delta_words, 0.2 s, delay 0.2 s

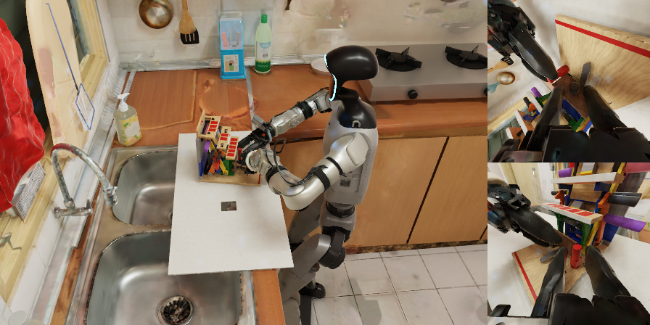R -3 864 1106, -77 17 -62, -63 1 78, 25. L -1 866 1045, -37 64 67, -8 70 -71, 28. Camera 919, 0 64 77, 100 0 0

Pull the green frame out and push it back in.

R left 5 down 1 near 1 tipaway 0 open 1 L left 5 down 2 away 3 tipaway 0 open 1
